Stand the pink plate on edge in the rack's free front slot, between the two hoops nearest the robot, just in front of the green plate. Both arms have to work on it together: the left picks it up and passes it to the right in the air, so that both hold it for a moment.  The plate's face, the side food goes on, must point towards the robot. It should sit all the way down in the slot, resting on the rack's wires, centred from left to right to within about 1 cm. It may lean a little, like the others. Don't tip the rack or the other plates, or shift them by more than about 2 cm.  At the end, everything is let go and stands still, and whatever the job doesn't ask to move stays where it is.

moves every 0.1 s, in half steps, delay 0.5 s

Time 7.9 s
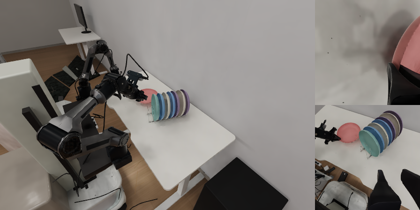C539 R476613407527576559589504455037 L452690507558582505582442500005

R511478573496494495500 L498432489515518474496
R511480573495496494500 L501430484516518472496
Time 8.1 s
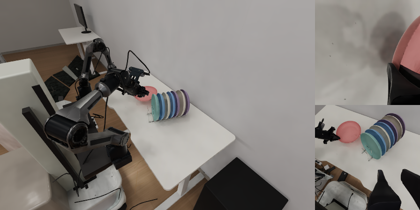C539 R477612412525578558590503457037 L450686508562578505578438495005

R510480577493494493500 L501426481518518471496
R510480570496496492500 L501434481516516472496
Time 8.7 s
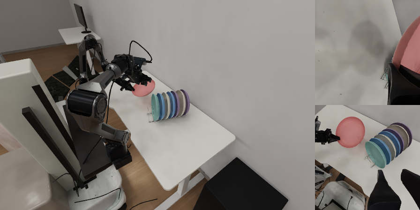C539 R479607431524580555593498463037 L450671506577564504563426477005

R510484567494498491500 L513426460515518471496
R509486564494498491500 L512428462515514471496
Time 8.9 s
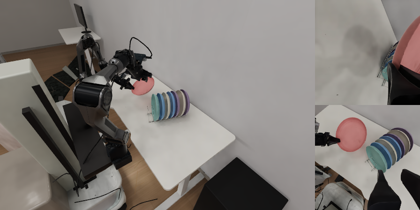C539 R479606437524580555594496465037 L450667504581559504557423471005

R507490551495498494500 L509436465512512475496
R506494538496498495500 L506446473510510478496
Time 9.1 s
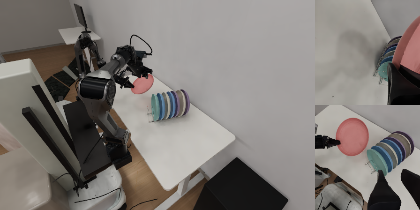C539 R480604443524581554594494467037 L451662502585553502550421465005

R505494528 L506454480508508481496
R506494523 L504460483507506483496
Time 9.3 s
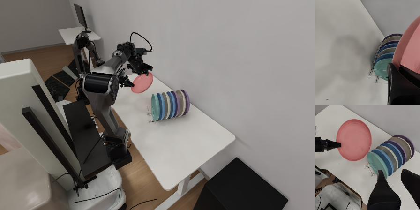C539 R480603447525581553594492468037 L452658500587549500545420461005

R506496519496500495500 L503464485505504486496
R506496516 L501468488503504488496
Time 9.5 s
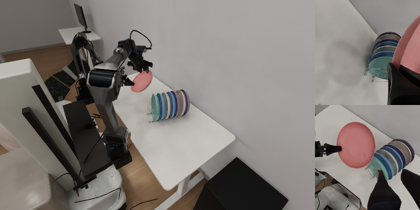C539 R480602454526581552594490469037 L453652496591542497536419454005

R507498512 L500470490503504488496
R506498509 L500472490503504488496
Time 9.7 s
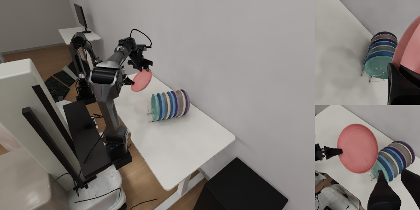C539 R480602456526581552595490469037 L454650494592538496532418452005

R504498508 L501470488503504488496
R504498508 L501472488502504489496
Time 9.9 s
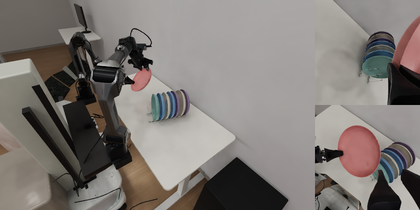C539 R480601458526581552595489469037 L455648493593536495528418450005

R504498505 L500478493501502491496
R505500503 L499482497500500493496
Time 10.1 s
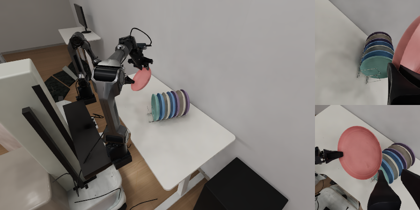C539 R480601459527581552595488469037 L455646493594534495527418449005

R506500502 L499484497502500494496
R506500502 L498484499502500494496
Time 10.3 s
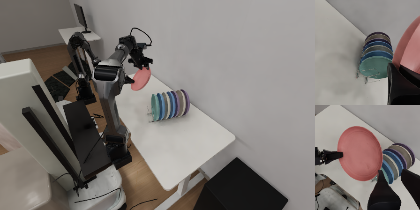C539 R480601460527581551595488469037 L455646492594533494525418448005

R506500502 L498484499500500493496
R504500501 L498488499
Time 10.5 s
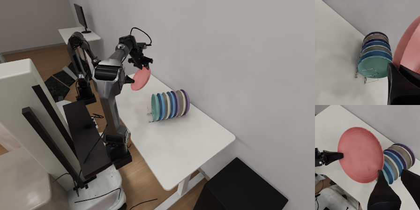C539 R480601460527582551595488470037 L455645491595532493524418447005

L500492500
hold
